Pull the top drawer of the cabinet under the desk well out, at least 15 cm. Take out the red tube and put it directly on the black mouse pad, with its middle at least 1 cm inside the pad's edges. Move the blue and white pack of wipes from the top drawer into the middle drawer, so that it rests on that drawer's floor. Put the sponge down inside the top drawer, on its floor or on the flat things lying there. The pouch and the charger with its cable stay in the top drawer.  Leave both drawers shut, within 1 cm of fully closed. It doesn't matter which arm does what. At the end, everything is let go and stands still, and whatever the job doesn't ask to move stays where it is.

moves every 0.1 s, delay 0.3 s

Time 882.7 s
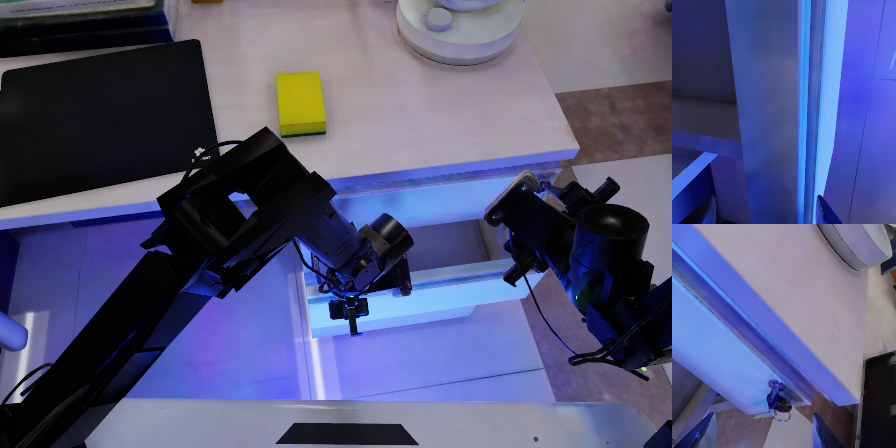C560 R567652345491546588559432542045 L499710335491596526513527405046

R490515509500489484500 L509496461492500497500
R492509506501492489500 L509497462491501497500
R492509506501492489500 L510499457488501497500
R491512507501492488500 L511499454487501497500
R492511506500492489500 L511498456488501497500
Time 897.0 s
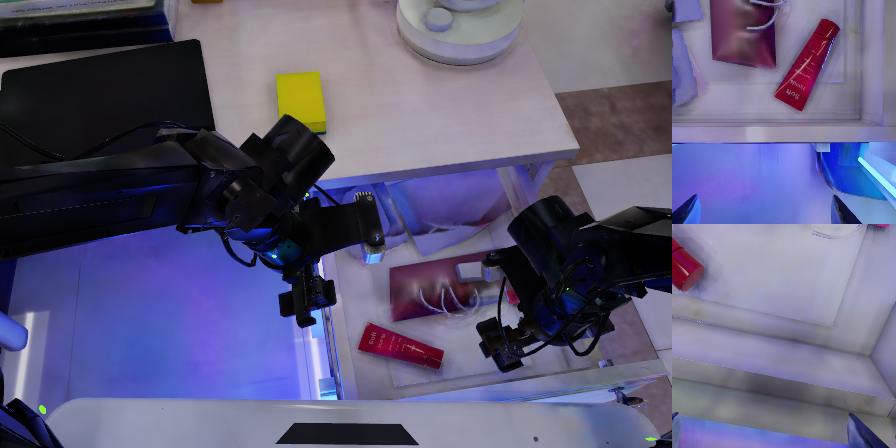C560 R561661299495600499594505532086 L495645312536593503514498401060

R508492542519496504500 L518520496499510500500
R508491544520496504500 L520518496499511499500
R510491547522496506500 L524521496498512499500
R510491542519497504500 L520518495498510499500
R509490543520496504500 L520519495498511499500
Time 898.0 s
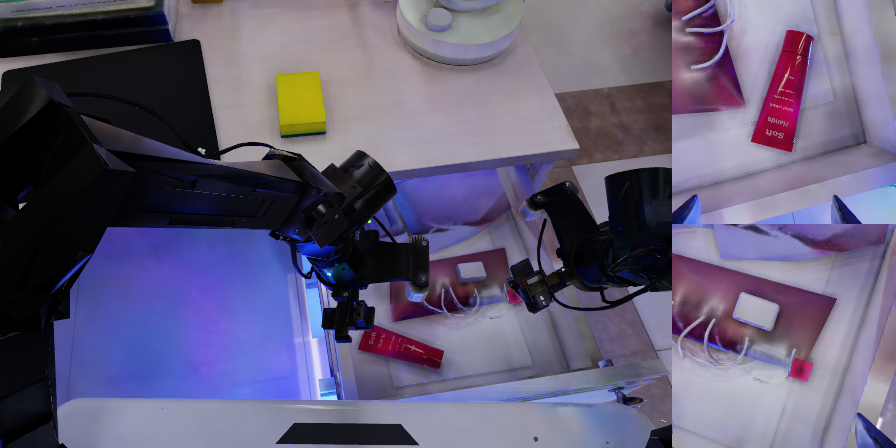C560 R569661325472588537589510544086 L509664310532594488486493401060

R508487533516499500500 L511510495498507499500
R508488529514499500500 L508508495498506499500
R509489528513499500500 L509509495498505500500
R510488528513500500500 L509510495498505500500
R509488526513500499500 L507508494498505500500
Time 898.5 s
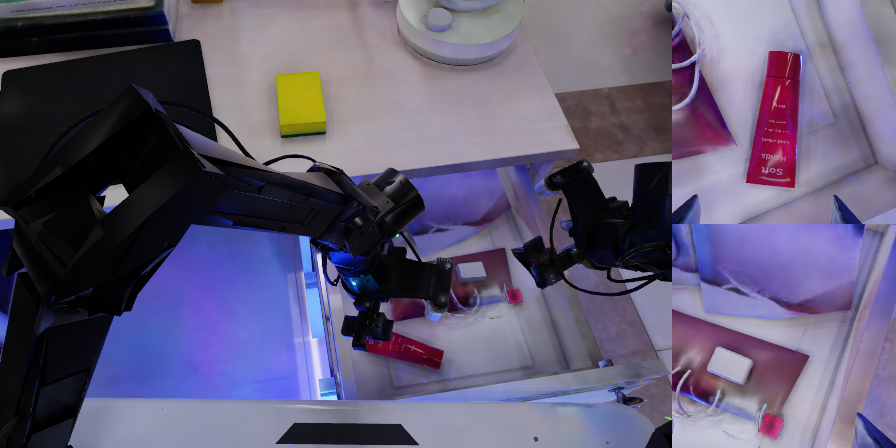C560 R570661334463579548586510549086 L515671310530594484474491404060

R509489524512500499500 L506506495498504500500
R509489523511500499500 L505505495498504500500
R509488523511500498500 L505505494498504500500
R508489522510500498500 L505506494497504500500
R508489521510501498500 L504505494497503500500
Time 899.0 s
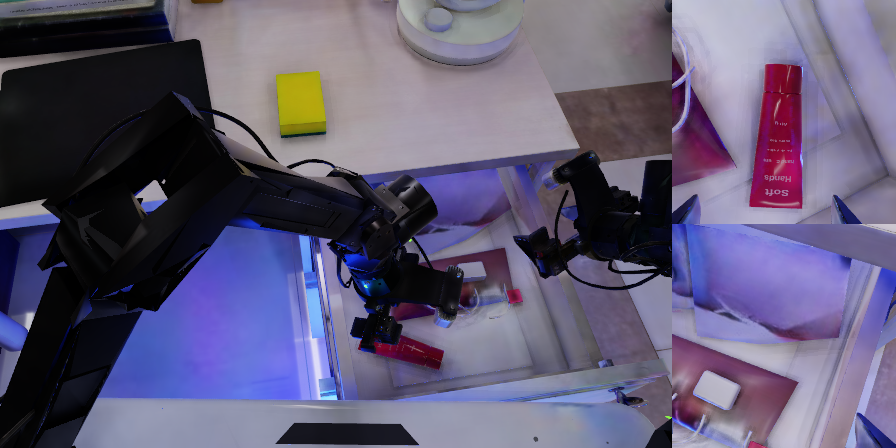C560 R572661339459573554585510552086 L518675309528594481469490405060

R508490518509501498500 L502502495
R507490515508502497500 L501500496
R507491514507502497500 L501499496
R507491514506502497500 L500500495
R507491513506502497500 L500500495
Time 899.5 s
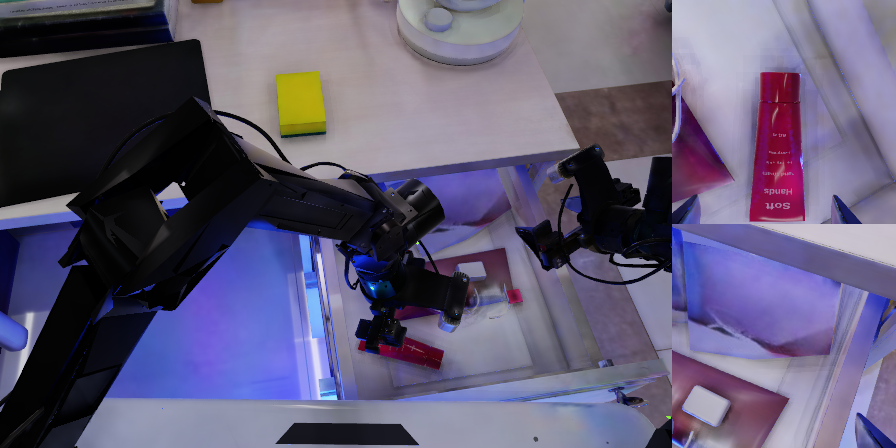C560 R573660342457570556584509553086 L520677309527594479466489406060

R507491513506502497500 L500500497
R506493510505501497500 L499500498
R505495507503501497500
R503497504
R501499502
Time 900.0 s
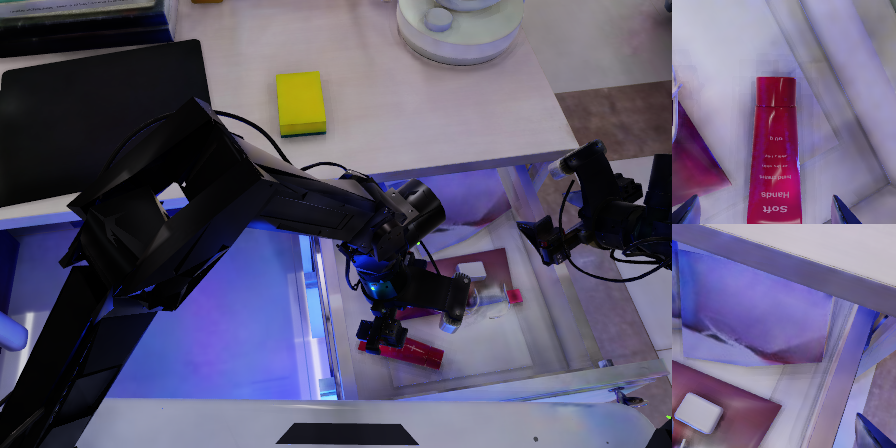C560 R573659344458569559585506553086 L520677308528594478466488407060

hold
hold
hold
L504511498
L508521495501501500500
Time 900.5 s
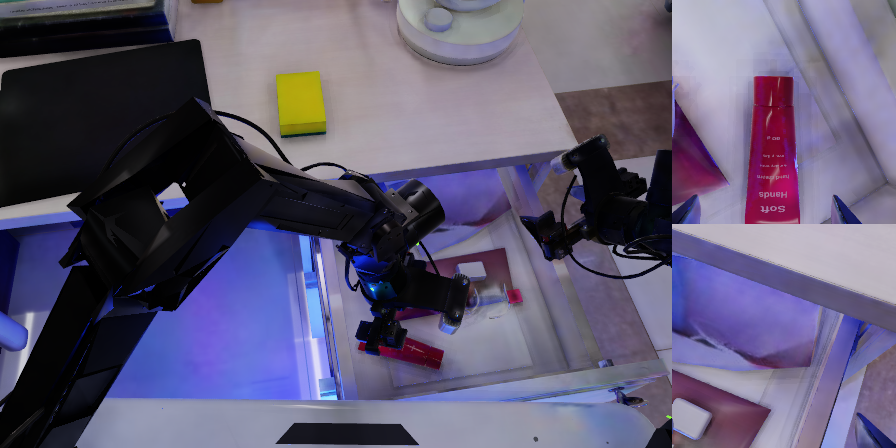C560 R574658345460569561585504552086 L520677308528593478466488407060

L511525494
L512522496
L511520499
L509520499
L509519499
L509519499
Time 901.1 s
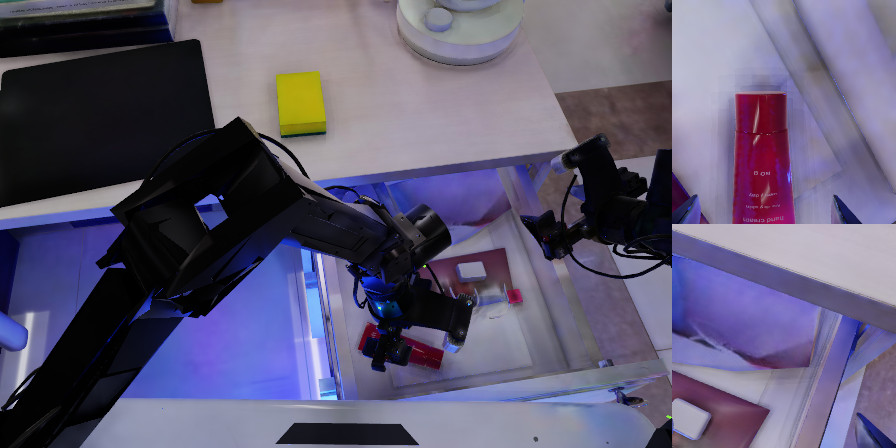C560 R574658345460569561585504552086 L523687305527593477464487408060

L506512501501500499462
L503504503501500500462
L503499504501499499476
L501500502501499500488
L501500502501499500488
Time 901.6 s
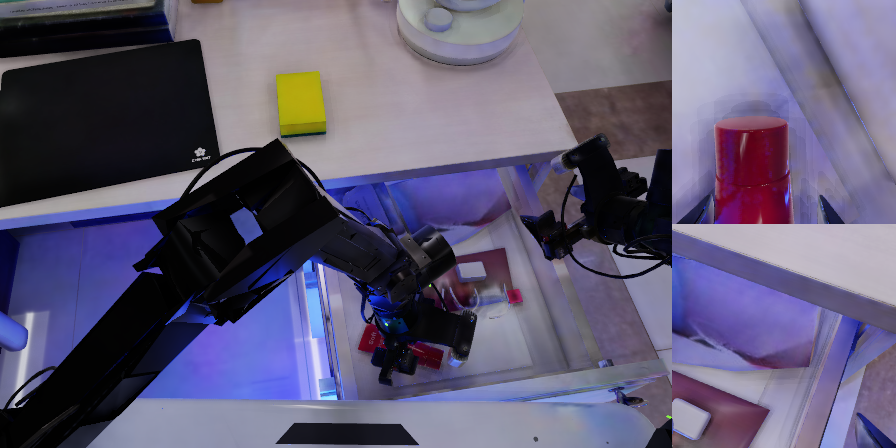C560 R574658345460569561585504552086 L525694303527593477464487408035

L501500502501499500488
L500477503
L498455504
L498439505
L497438504
L495464501
